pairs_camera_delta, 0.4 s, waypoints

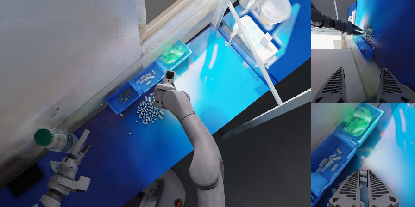R 56 -59 1417, 8 -9 99, 97 23 -5, 24. L -282 148 1241, 35 -76 54, -16 52 84, 119. Camera 1393, 0 -22 -98

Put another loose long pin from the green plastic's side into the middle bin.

R: position x=+2 y=-1 z=-2 rotation rx=-0.3 ry=+0.1 rz=+0.6 grip=-6
